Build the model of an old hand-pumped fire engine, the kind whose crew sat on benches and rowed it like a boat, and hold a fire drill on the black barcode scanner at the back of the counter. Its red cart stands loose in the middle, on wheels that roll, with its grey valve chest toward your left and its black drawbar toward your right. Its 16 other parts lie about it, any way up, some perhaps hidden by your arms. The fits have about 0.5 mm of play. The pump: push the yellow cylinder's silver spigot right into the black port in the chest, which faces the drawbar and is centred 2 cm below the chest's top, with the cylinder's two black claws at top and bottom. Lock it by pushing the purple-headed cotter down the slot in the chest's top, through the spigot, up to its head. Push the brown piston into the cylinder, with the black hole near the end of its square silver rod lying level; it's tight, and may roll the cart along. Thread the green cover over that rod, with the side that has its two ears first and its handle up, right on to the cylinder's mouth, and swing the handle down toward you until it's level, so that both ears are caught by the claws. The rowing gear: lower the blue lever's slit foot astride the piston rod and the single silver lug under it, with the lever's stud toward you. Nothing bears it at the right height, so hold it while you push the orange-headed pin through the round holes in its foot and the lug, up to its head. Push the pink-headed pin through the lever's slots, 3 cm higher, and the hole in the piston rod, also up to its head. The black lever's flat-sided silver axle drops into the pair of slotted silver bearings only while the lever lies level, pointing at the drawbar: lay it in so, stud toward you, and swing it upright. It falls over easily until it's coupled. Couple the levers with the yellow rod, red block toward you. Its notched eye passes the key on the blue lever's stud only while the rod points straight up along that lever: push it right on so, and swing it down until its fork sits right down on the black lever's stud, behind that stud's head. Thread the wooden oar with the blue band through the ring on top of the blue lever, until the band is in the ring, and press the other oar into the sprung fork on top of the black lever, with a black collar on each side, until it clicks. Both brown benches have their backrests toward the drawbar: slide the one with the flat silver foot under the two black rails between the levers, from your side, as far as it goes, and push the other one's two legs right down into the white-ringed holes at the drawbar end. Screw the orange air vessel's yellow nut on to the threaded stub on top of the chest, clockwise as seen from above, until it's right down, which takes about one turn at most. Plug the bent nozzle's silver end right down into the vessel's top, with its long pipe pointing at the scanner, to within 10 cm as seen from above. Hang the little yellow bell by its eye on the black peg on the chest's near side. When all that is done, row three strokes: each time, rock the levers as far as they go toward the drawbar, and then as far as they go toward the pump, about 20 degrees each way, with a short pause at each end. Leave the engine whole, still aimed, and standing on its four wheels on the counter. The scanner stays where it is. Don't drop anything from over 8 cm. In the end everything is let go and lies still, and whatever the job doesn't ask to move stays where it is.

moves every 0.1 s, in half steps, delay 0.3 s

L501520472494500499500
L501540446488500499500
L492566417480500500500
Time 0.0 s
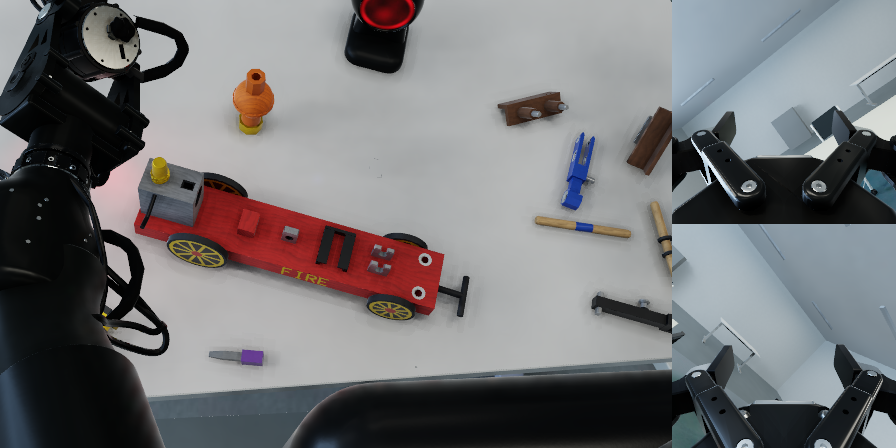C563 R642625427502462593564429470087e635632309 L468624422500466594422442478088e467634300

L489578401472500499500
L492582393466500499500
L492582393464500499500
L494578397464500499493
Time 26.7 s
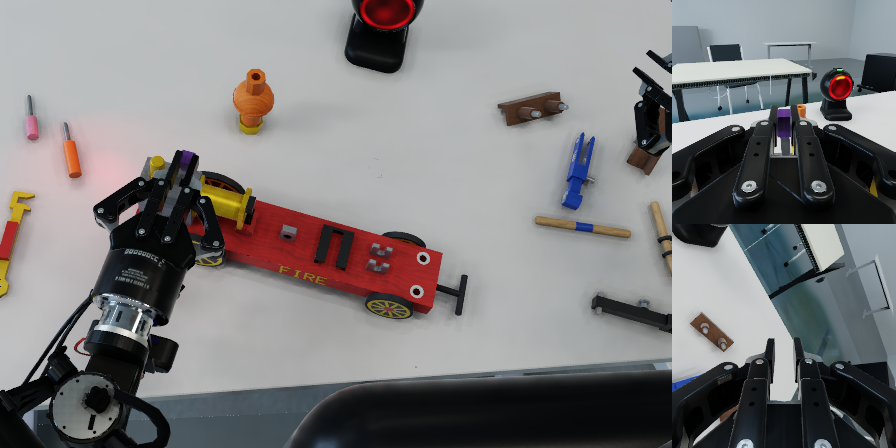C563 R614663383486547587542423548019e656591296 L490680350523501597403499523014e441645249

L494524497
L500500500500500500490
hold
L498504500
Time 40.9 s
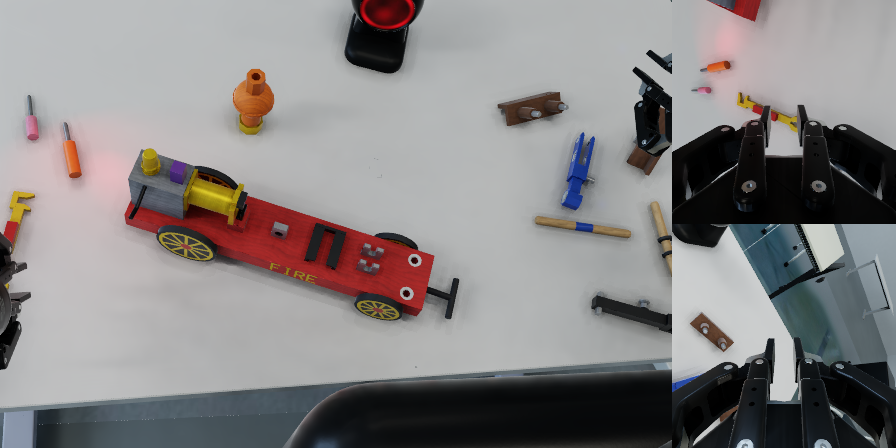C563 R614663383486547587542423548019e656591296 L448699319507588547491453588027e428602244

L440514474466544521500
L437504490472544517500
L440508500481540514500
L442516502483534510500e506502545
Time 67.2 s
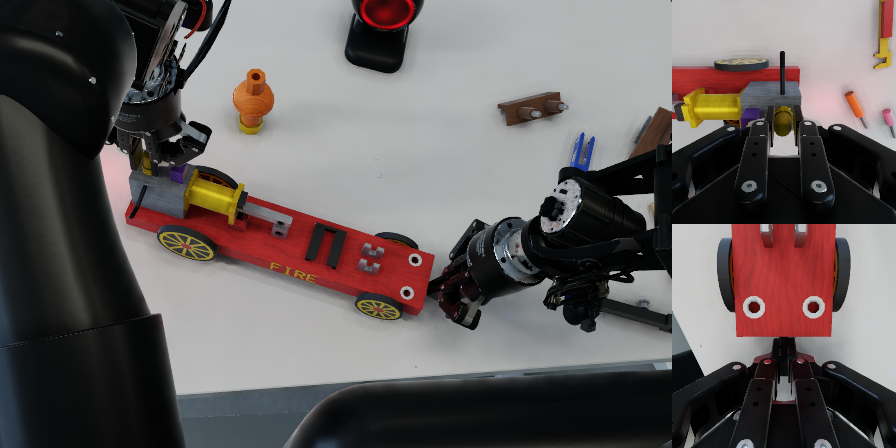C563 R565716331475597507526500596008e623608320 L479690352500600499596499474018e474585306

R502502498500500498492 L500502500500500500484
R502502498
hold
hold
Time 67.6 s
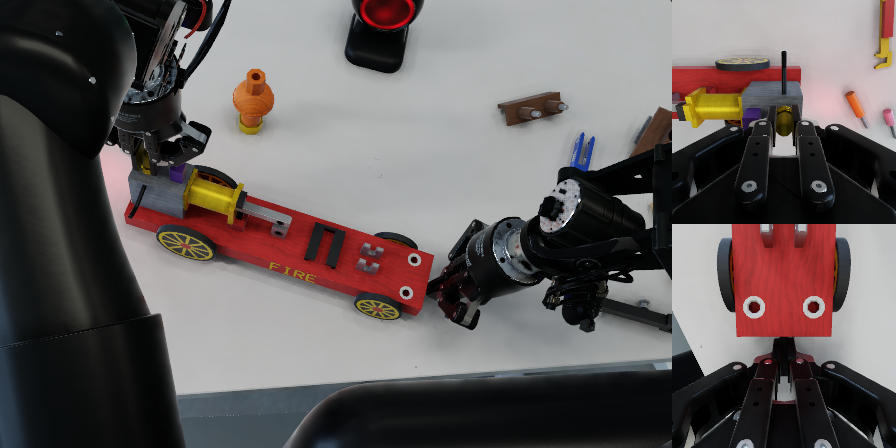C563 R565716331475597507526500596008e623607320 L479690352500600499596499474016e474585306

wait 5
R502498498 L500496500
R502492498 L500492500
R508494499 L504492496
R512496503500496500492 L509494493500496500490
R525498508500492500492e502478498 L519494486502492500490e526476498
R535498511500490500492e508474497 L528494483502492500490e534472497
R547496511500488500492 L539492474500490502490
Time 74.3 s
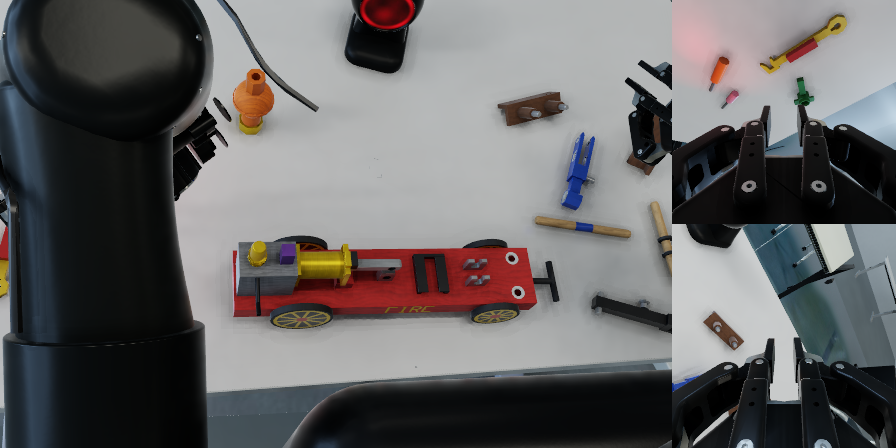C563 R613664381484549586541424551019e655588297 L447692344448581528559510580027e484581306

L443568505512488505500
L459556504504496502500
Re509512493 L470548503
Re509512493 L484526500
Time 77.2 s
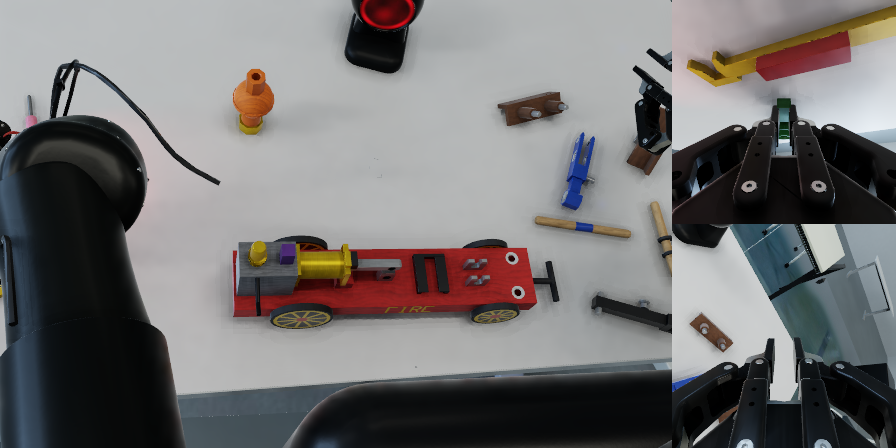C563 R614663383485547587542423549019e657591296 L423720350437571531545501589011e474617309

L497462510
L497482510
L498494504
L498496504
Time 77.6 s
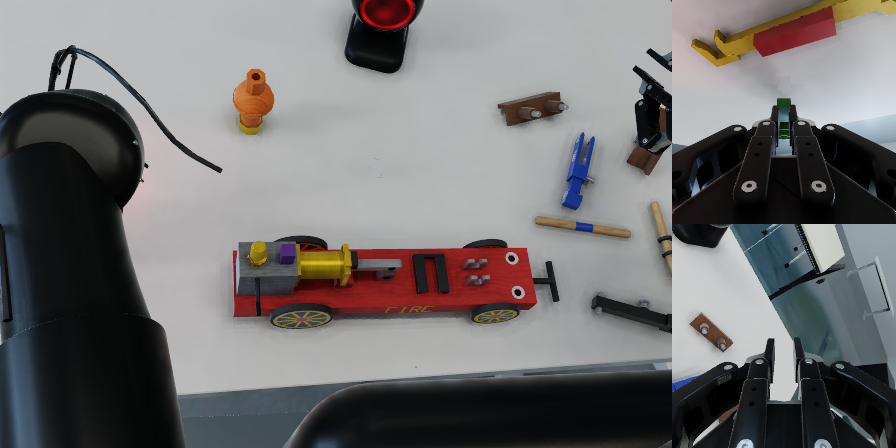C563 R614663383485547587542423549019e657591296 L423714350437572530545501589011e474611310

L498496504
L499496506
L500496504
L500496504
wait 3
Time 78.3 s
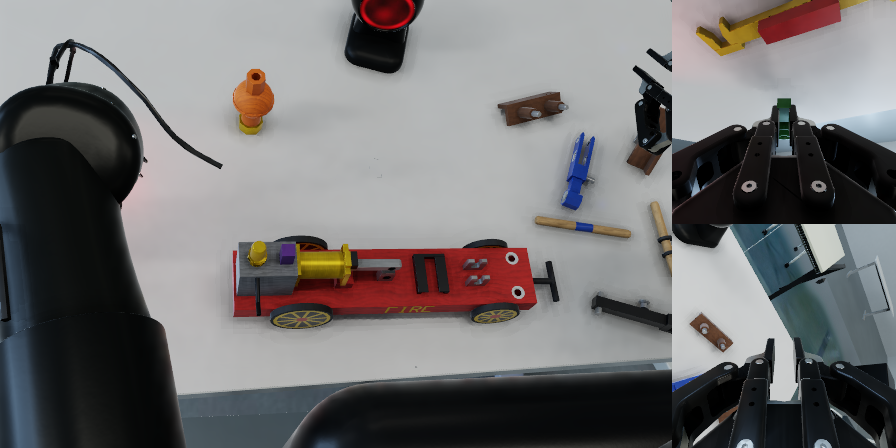C563 R614663383485547587542423549019e657591296 L423713350437571531545501589011e474609310

L506478503504500496490
L514456505507500495490
L531442517519500490490
L550438527530500483490
L554438525535500475490
L552438525537500471490
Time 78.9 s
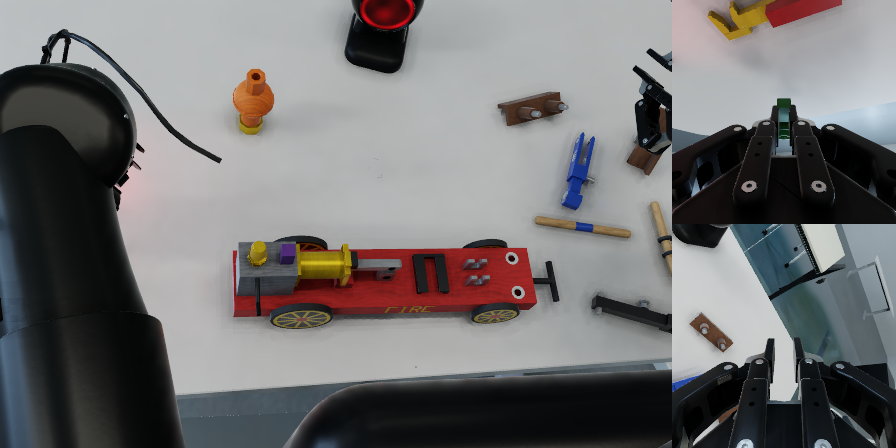C563 R614663383485547587542423549019e657591296 L425707351439571535545496589011e473604309

L548440521537500469490e470446475
L546444520535500467490e474454475
L548444523535502465490
L546444520536502463490
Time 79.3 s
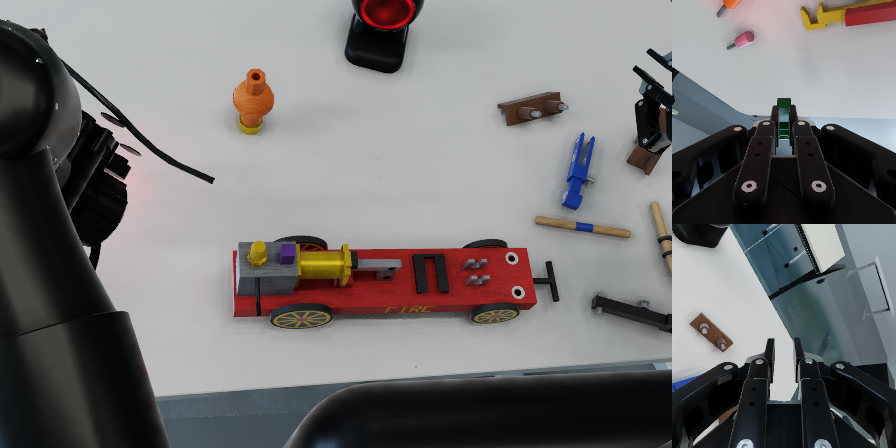C563 R614663383485547587542423549019e657591296 L435697357450570551544470585011e467593306

L545446516532502461490
L546446518530502459490e454482459
L548442523528502458490e456486458
L548442523526504460490
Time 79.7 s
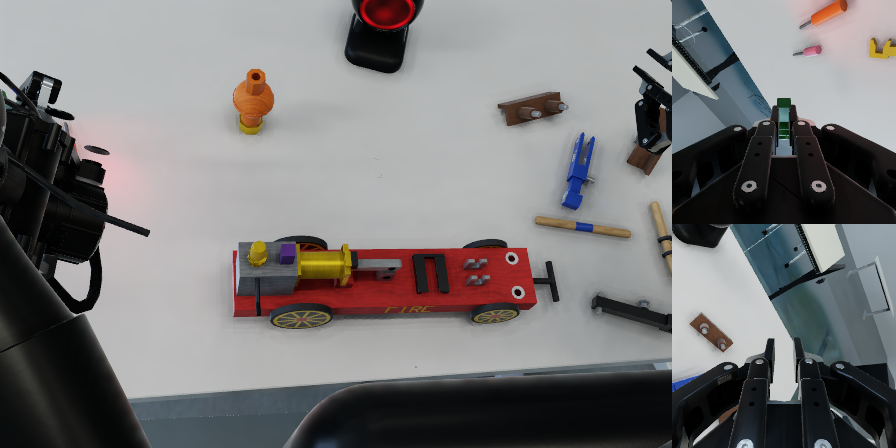C563 R614663383485547587542423549019e657591296 L445685361469565570534439572011e459585300

L546442522524504464490
L544446518519504468490
L540452518512504475490e465506463
L535458515510502483490e465510465
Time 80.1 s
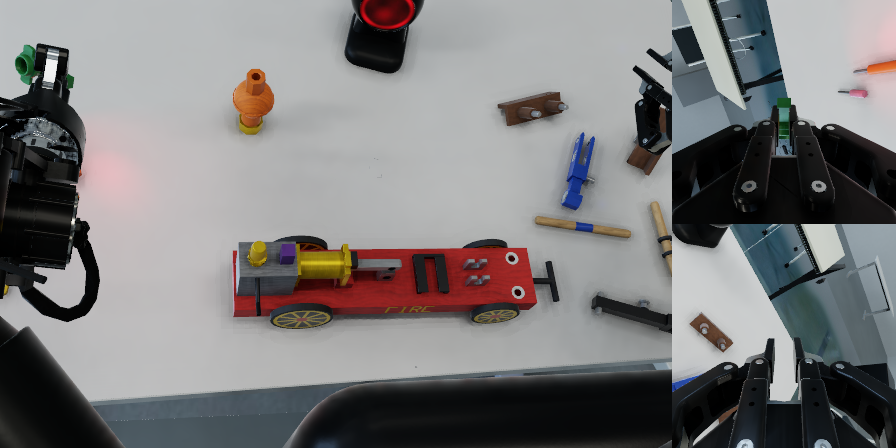C563 R614663383485547587542423549019e657591296 L457673366491554584513417555011e449583291

L510482503503498490490
L500504496
L500506498
L500504498
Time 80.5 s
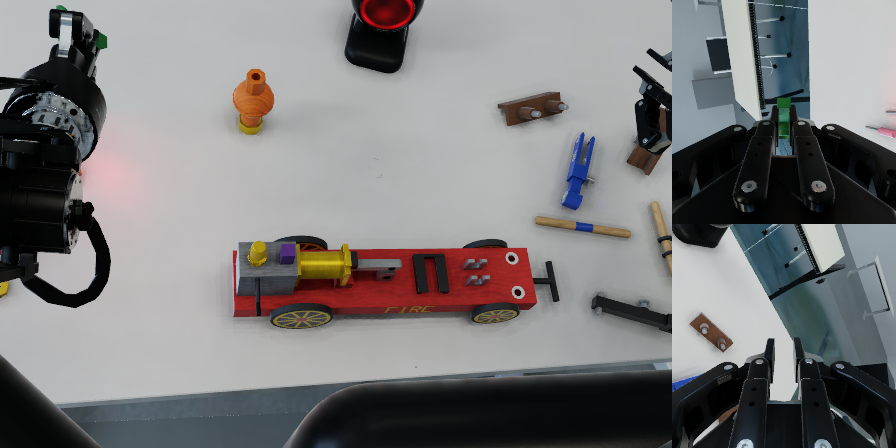C563 R614663383485547587542423549019e657591296 L465663371501546589501411546011e444583285

L500504498
L500504498
hold
hold
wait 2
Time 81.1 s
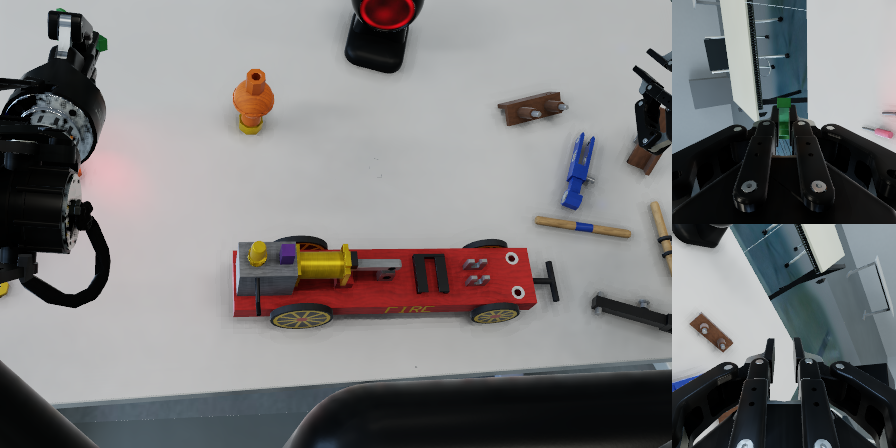C563 R614663383485547587542423549019e657591296 L465663370501547588500412547011e443583284

hold
R473498491500494500500 L532498497500506498490
R443496483500486500500 L563496494501510494490
R412492476502472498500 L593494493501516490490
R400488474504466498500 L603494492501522488490e497520508
R396490472504460498506e495510510 L607494490502526484490e492526503
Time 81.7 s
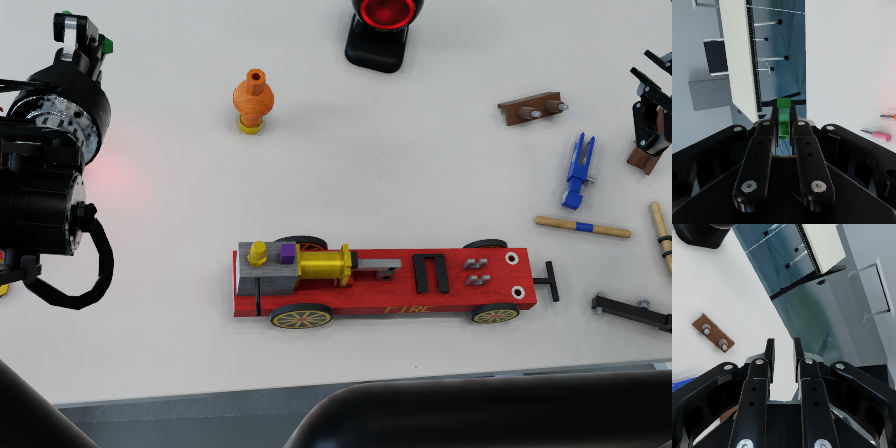C563 R611663382483548586540423550019e656591296 L468663370504547588500412547011e443583285

R394492470506456497506e495512510 L596500487498524484490
R404496471508458499509 L596500487498526484490
R403498469508456499507 L604494488500528484490e503522514
R402496471510456499509 L601496490500528484490e503530514
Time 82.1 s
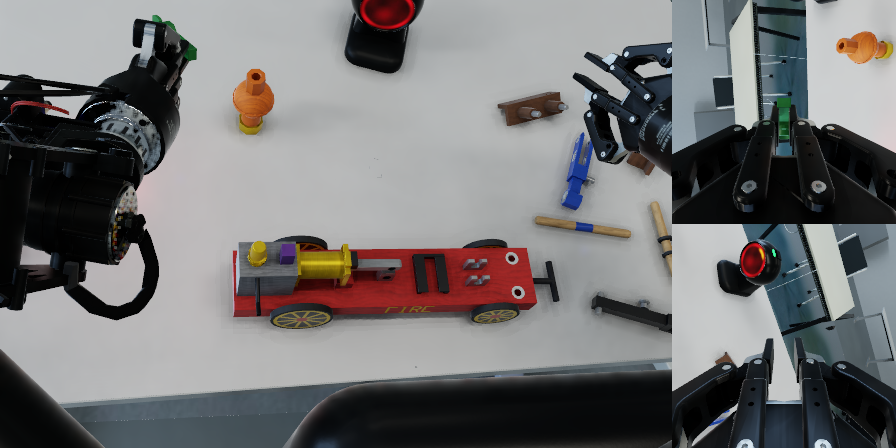C563 R591660377462545581525420555022e655591298 L489661369522544587498411546011e444586287

R400494470510458501506 L597498489500526482490
R404492473510464501500 L597500489500526484490
R406492473512468501500e473520530 L604496488499526486490
R413496482510476501500e471524529 L597496489499522488490
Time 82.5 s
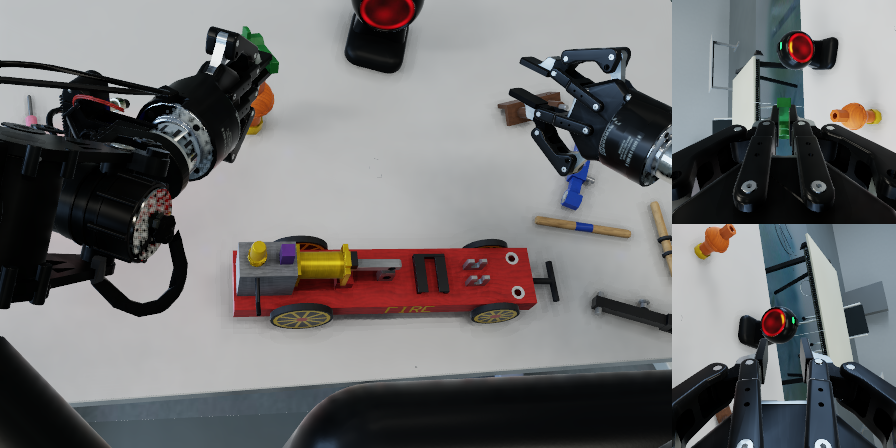C563 R572659371439540569507416554033e651593303 L509659366544540580497411546011e445590290

R427508487504482500500 L593496489499520488490e520534526
R444512501500490500500 L577498491499514492490e516534522
R452512514 L563502492499510494490
R473510509 L537504495498506498490
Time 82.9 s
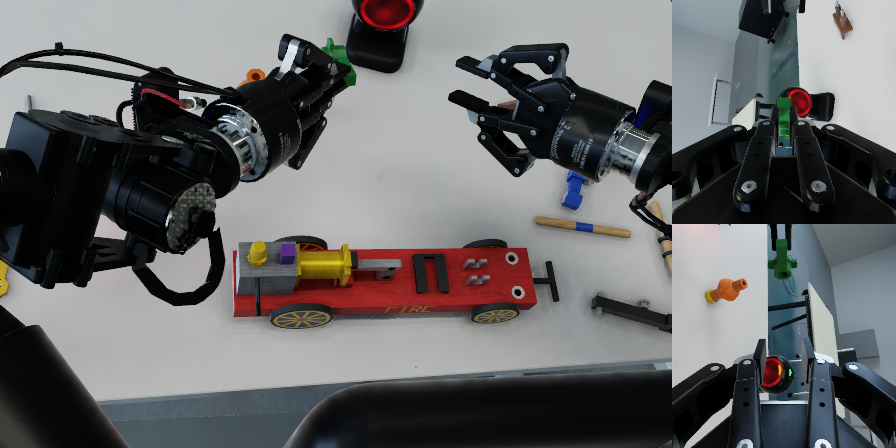C563 R555658367426535558497412548034e646596308 L529658365560535572496412547011e450594296

R488506499 L514500497
R498502498
hold
hold
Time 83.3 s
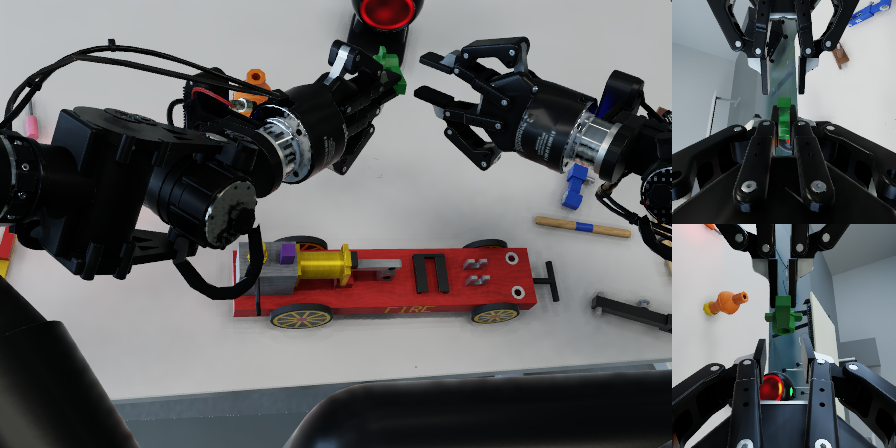C563 R547659369425534556496412548034e640598313 L539658364566533567496412548011e453598299

hold
R485508507
R473514513
R468514515
R470514515
R477510512
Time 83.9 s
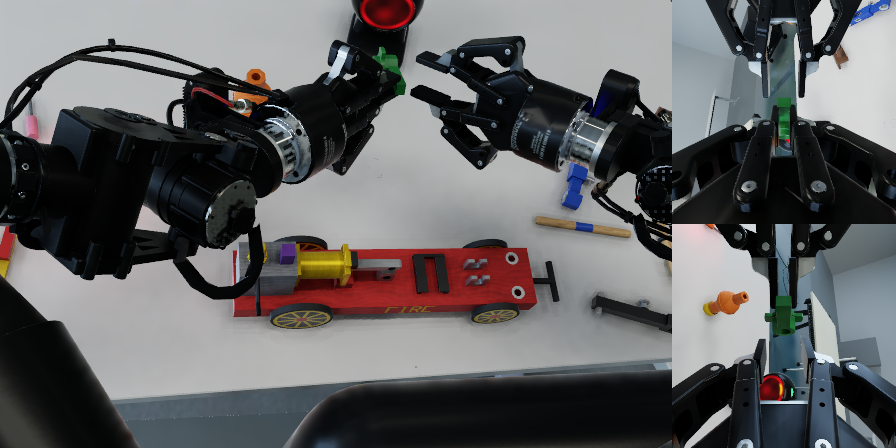C563 R546660370425535556496412548034e639599313 L539658364566534567496412548011e453598299

R483508508
R492504503500498500465
R496500500500500500465
R498500498500500500477
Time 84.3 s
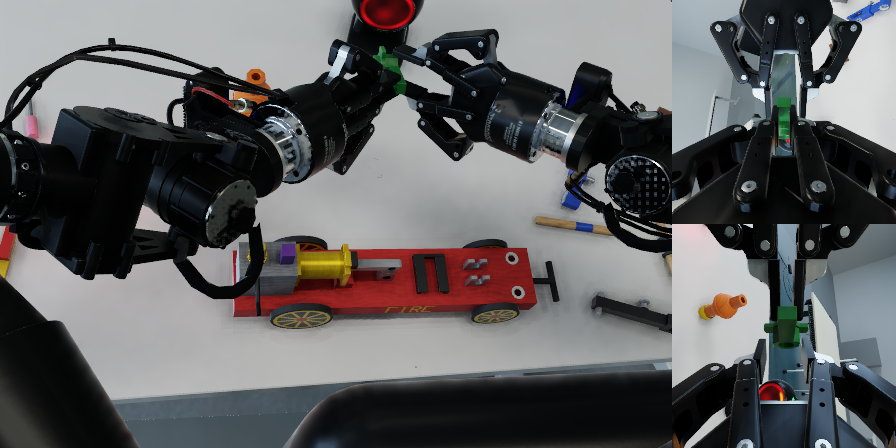C563 R541663373425535556496412548034e634602316 L539658364566533567496412548011e453598299

R498500498500500500478
R498500498500500500478
hold
hold
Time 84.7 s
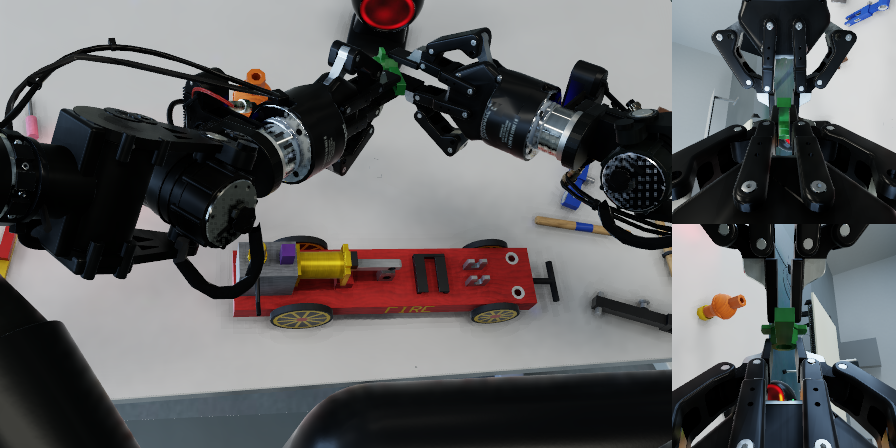C563 R541663373425535556496412548022e634602316 L539658363566534567496413548011e453598299

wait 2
L500500500500500500514
L500500500500500500512
L500500500500500500509
hold
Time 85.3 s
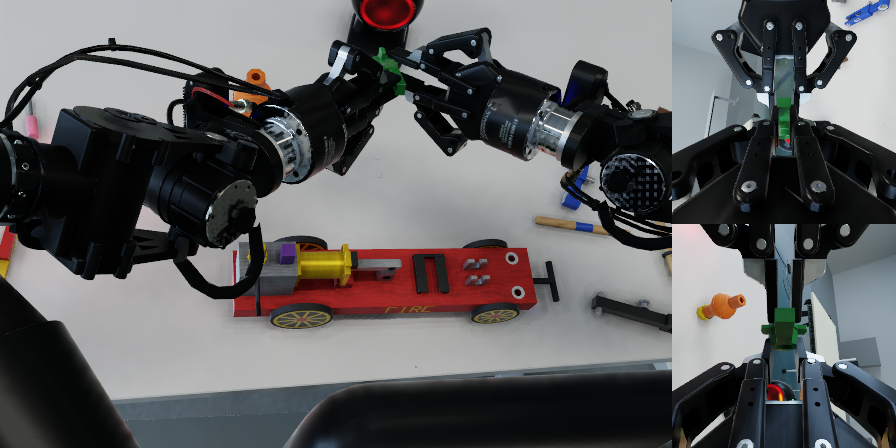C563 R541663373425535556496412548022e633602316 L539658363566534567496413548012e453598299

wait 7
L482490482
L463482462
R512516479488498501490 L439466448488500499500
R522532458478496502490 L425456441478500500500
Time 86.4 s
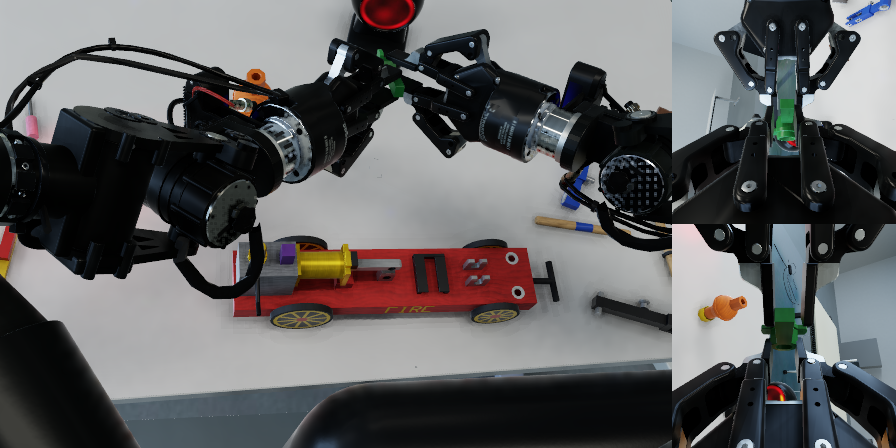C563 R540663373425535556496412548022e634602316 L539658363566534567496412548021e452597298

R532546443464494503490 L411458439468498501506
R536550437454494502490 L408472435460498500506
R538546441450496501490 L411494439458496502514
R536544443450498499490 L417512446455494504511
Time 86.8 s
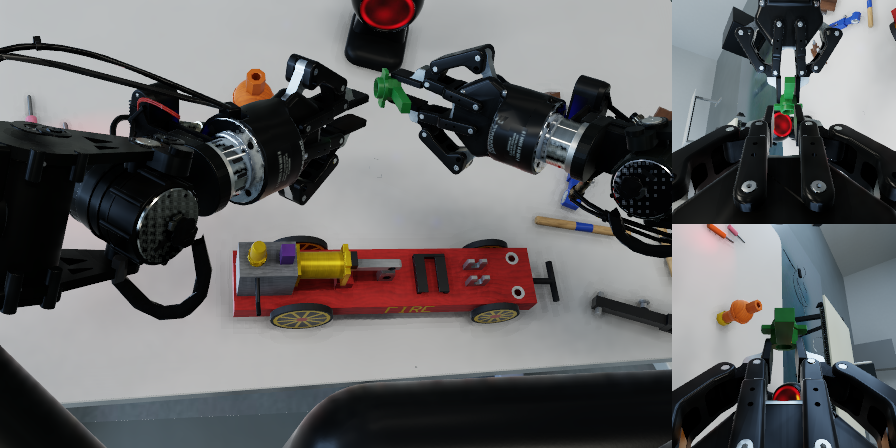C563 R543667367423540550495418558022e636602315 L528653350567543560497420560022e442589285

R535544447448500495490 L432544455451494507516
R533542447448500495490 L445568469453492508511
R531538447450500493490 L464592474451492511515e512514545
R533542447451502489490 L474606477449492513510
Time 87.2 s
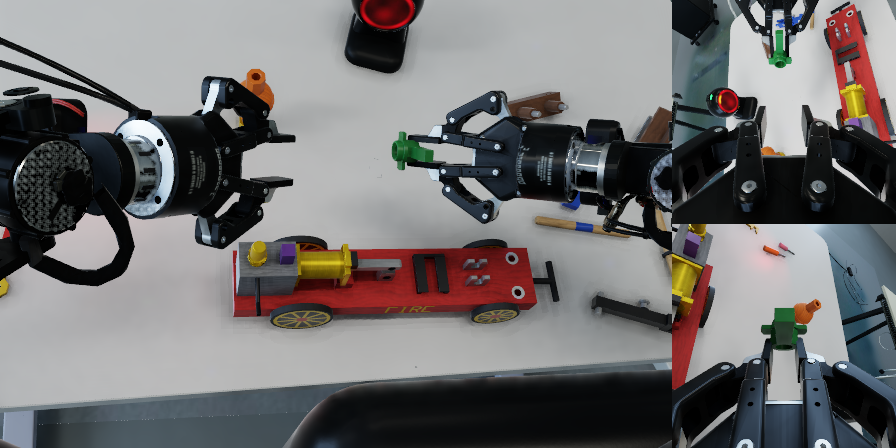C563 R550677354422555529493445584022e641601312 L511655336565563542498446584038e435584269

R534546443455502488490 L484604480457494512506
R534546441459502488490 L484598482463494513500
R517554449469502491490 L489584485471494509500
R501560466480502494490 L491574487477496508500
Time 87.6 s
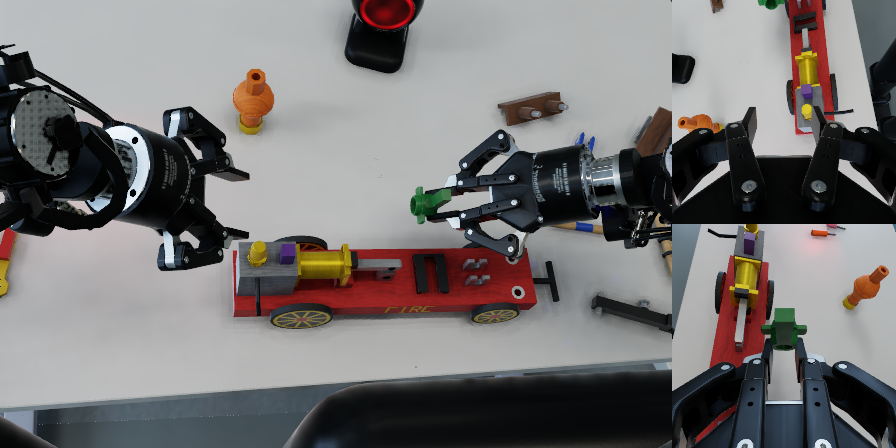C563 R556686342426567507491480598022e642601312 L504672331558578522495477597054e437586276

R488558477490500497490 L495568487481496506500e530520547
R483552484 L501568490485496507500e532522545
R487530491 L510558497493500505500
R495512491 L516554498
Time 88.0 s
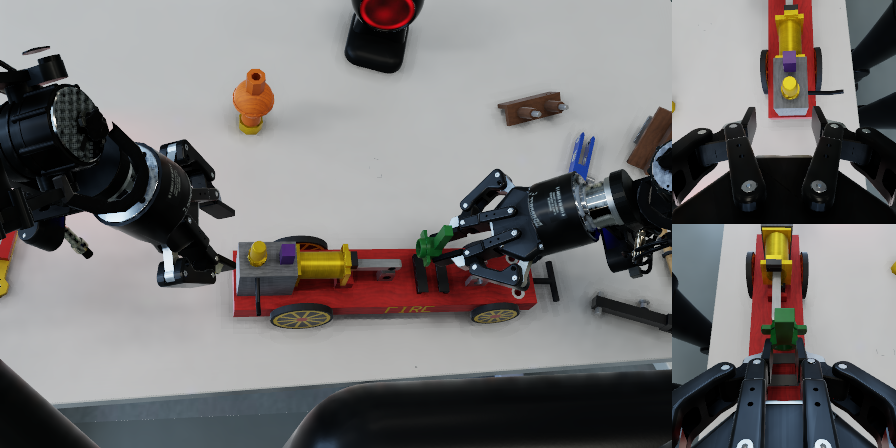C563 R559696335430571496493499600022e640604313 L502688329553585508492495600054e442591287

R498502498 L511534495
L503514494
L498504500
R498502496
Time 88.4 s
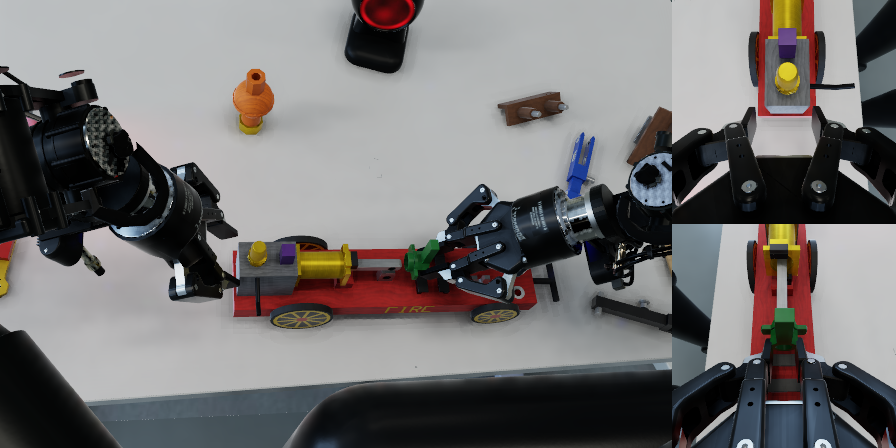C563 R558701334430571495493500600022e638608314 L504698329550586505492499600054e447595293

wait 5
L508514501
L516528502
L520532498
L520530498
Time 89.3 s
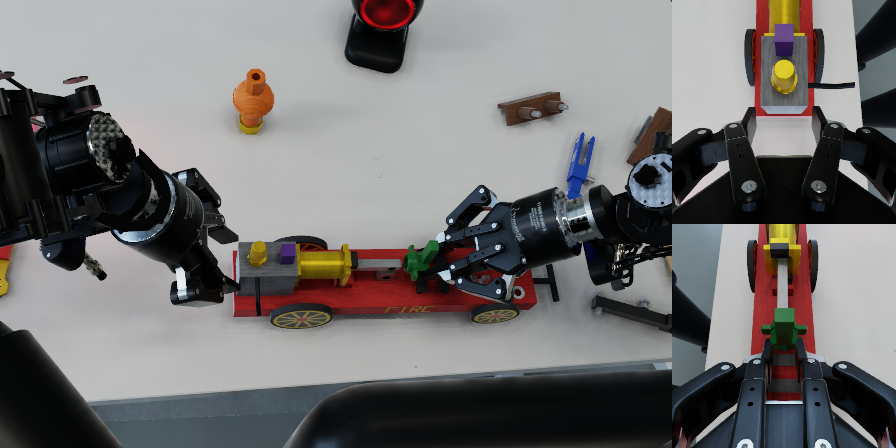C563 R558702333430571495492500600022e637609314 L504700329550586505491499600054e448596294

L516522498
L510516497
L506508501498500498460
L502502500498500500460
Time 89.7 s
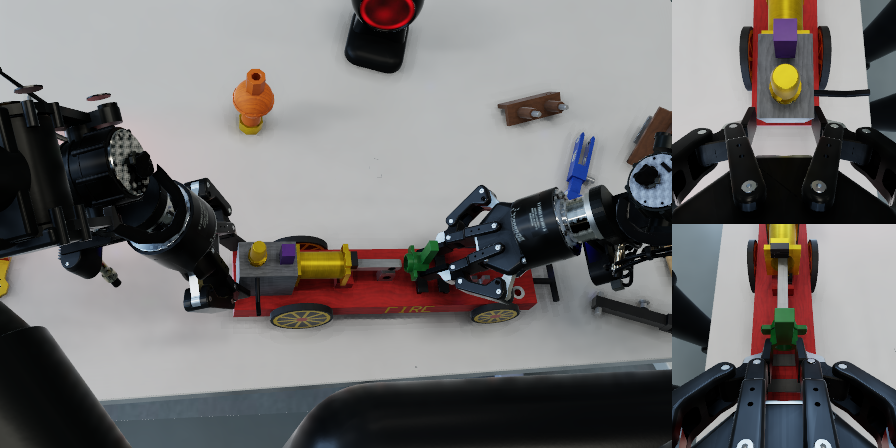C563 R558702333430571495492500600022e637609314 L507706329550586505492499600054e450600297

L500500500500500500460
L500498500500500500460
L500498500500500500460
L500500500500500500460
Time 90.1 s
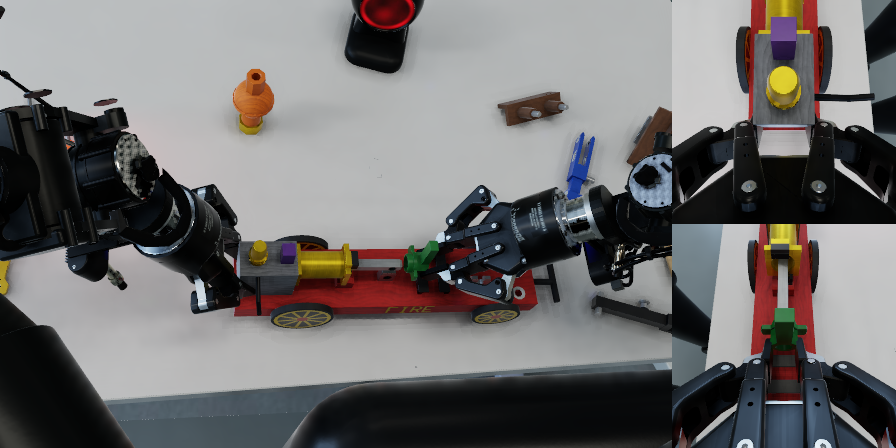C563 R558702333430571495492500600022e637609314 L508707329551586504492500600041e451602298

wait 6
R498500500
hold
R494500499
R492500499
R490500499
R490500499
R488498501
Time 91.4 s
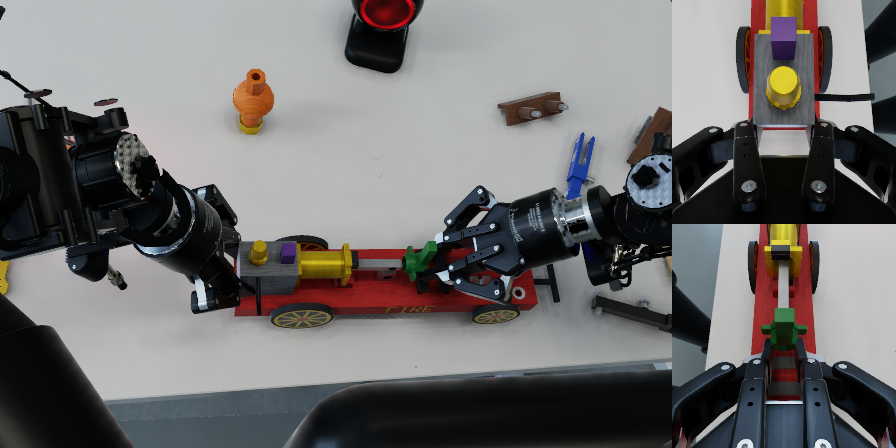C563 R557702333430571494492500600022e637609315 L508707329551586504492500600041e451602298

R488498501
R486498501
R484498500
R486498501
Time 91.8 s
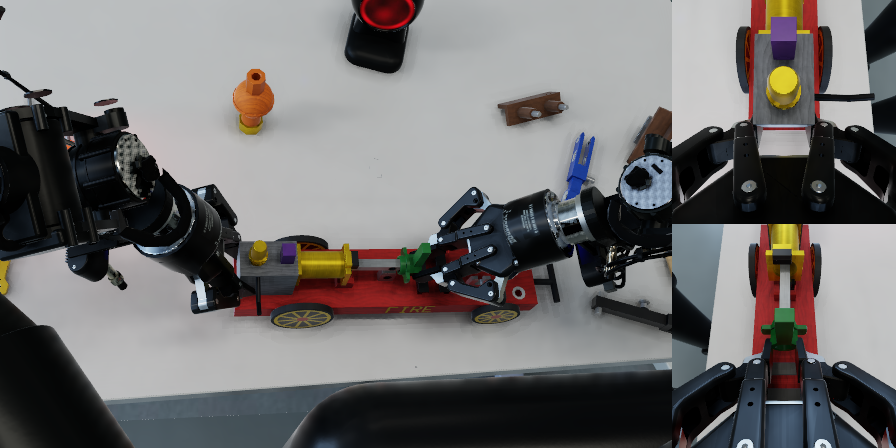C563 R555702333430571494492500600022e636609315 L508707329551586504492500600041e451602298

R486498501
R484498500
R486498503
R486498501
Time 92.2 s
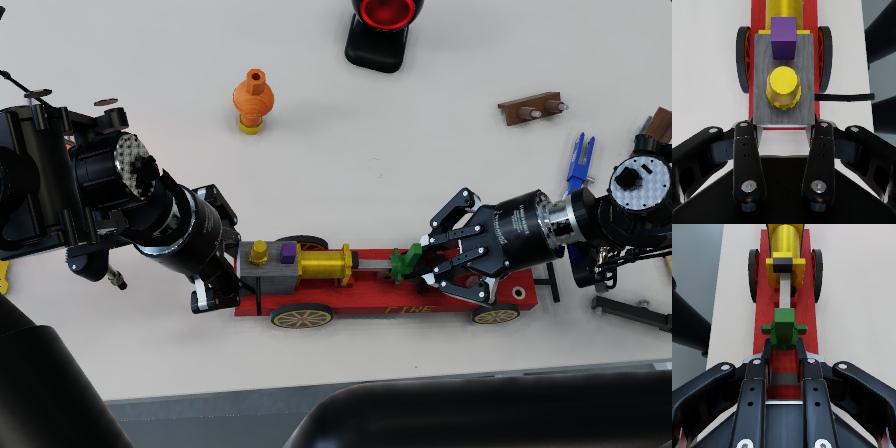C563 R553702332430571494492500600022e635610316 L508707329551586504492500600041e451602298

R484498502
R486498503
R486496501
R484496500
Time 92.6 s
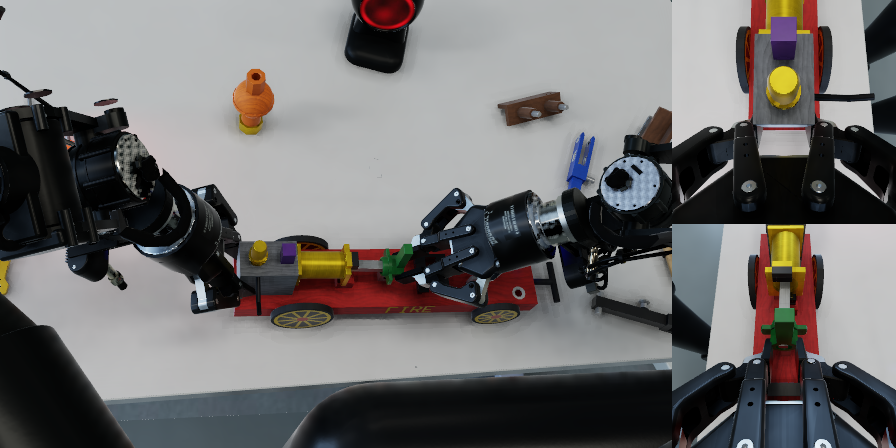C563 R550702332430571494492500600022e633610316 L508707329551586504492500600041e451602298

R484498500
R484498500
R484498500
R486498501
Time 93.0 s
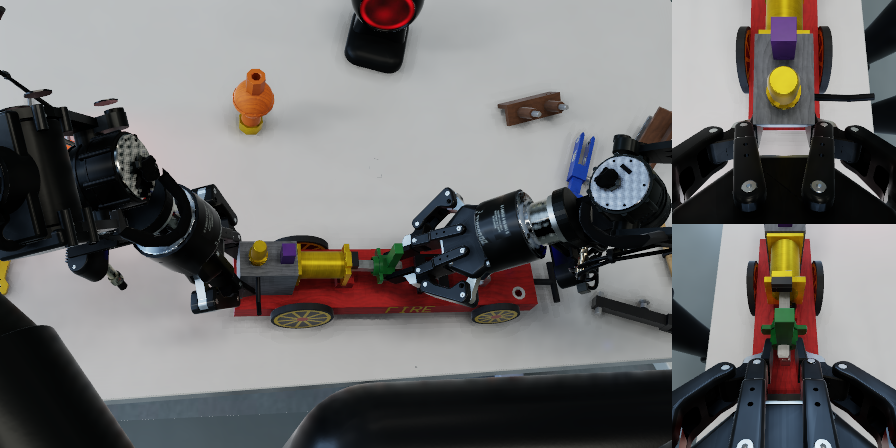C563 R548702332430571494492500600022e632611317 L508707329551586504492500600041e451602298

R486498501
R484498500
R486498501
R488498501
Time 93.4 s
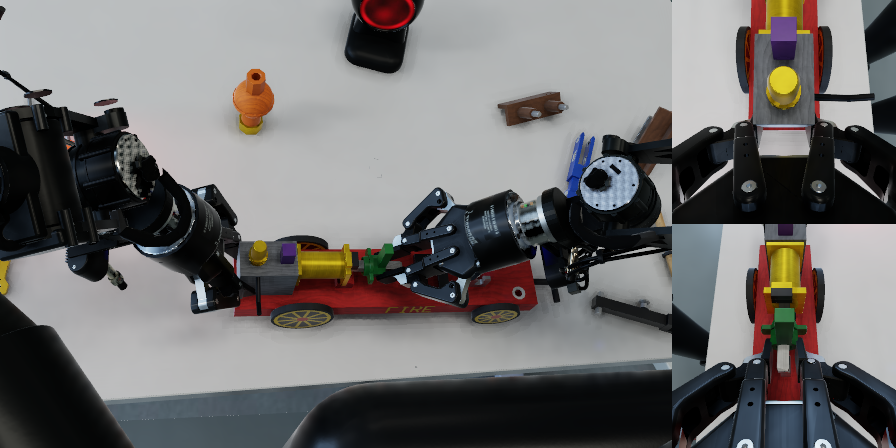C563 R545702332430571494492500600022e630611318 L508707329551586504492500600041e451602298

R488498501
R488498501
R490498501
R490498501
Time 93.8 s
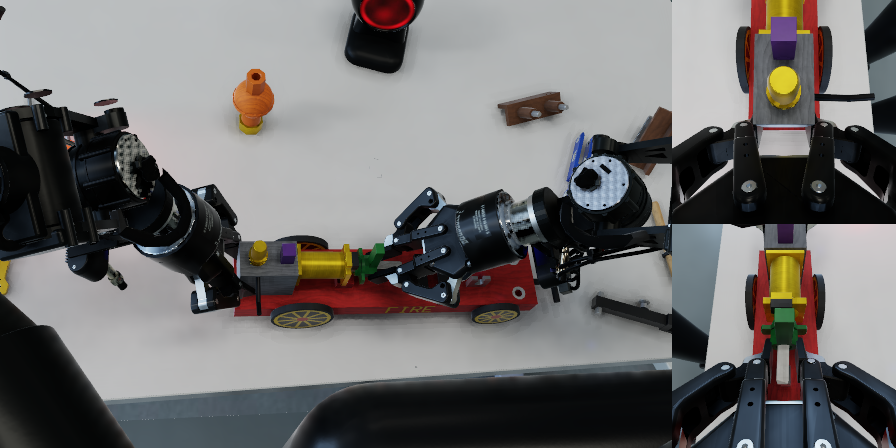C563 R542702332430571494492500600022e629612318 L508707329551586504492500600041e451602298

R488498501
R500500500
R500500500
hold
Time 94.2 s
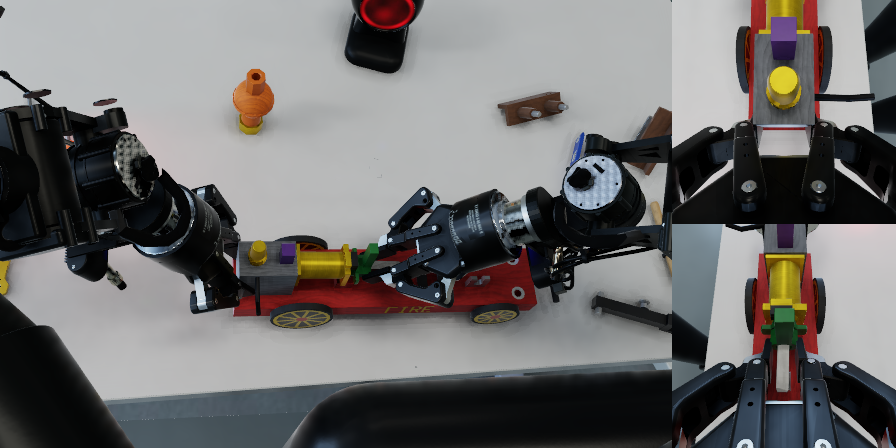C563 R541702331430571494492500600022e628612319 L508707329551586504492500600041e451602298

hold
R506498503
R512496505
R510498505
R504498504
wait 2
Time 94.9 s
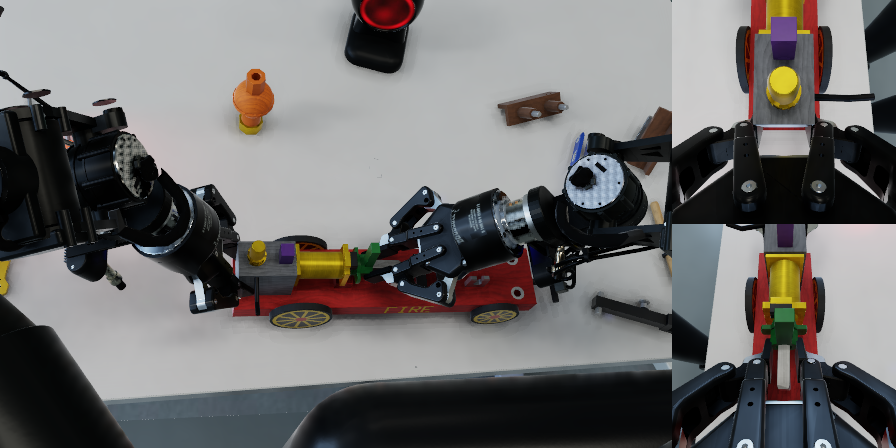C563 R542702332430571494492500600022e628612318 L508707329551586504492500600041e451602298

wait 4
R500498502
R496500502
R492500501
R488500501
R486500499
R488500499
R488500499
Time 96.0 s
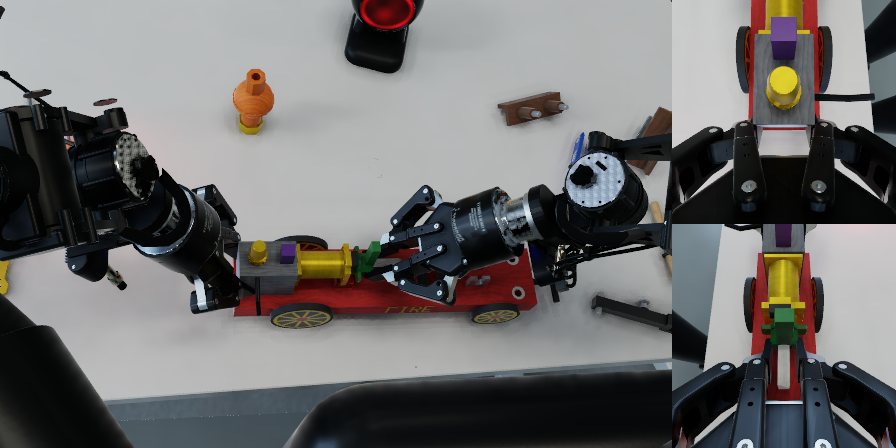C563 R541702332430571494492500600022e628612318 L508707329551586504492500600041e451602298

R488498499
R486498499
R490500499
R500500500
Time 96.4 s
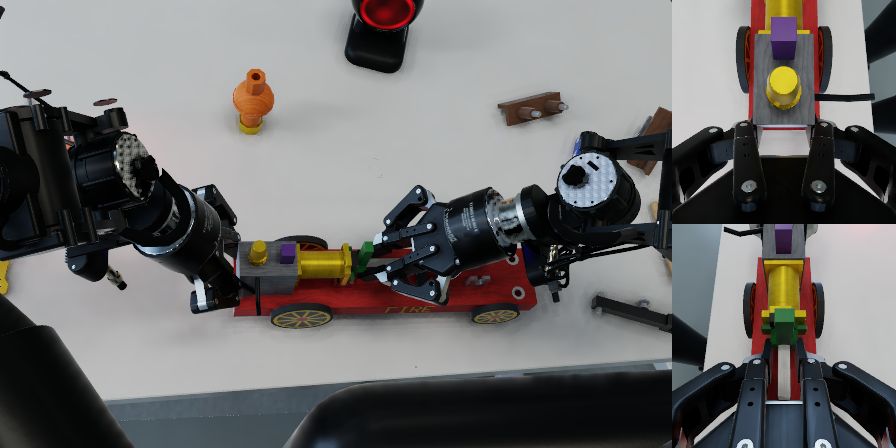C563 R539702332430571494492500600022e627612319 L508707329551586504492500600041e451602298

R500500500
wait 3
R498500500528500503490
R496500502554500505490
R496498502562500506490
R498498500562502506490 L504498500
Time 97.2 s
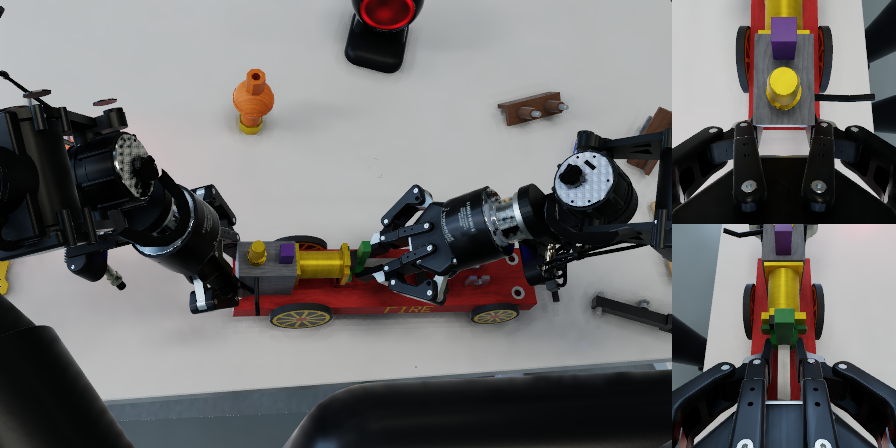C563 R539702332430571494492500600022e626612319 L508707329550586504492500600041e451602298

R498498498534502503490 L504498500
R497500492 L504498498
hold
hold
